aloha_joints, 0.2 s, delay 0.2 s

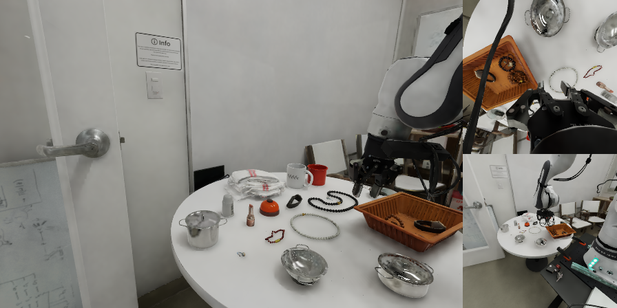R joints 18 21 -20 -140 22 168 27, 518 -50 145, 15 -4 -99, 72 69 8, 44. Camera 430 639 403, 61 -75 -25, -78 -63 1
[0.320, 0.371, -0.343, -2.438, 0.384, 2.931, 0.463, 0.52]

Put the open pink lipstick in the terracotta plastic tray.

[0.414, 0.547, -0.376, -2.231, 0.314, 2.959, 0.520, 0.57]
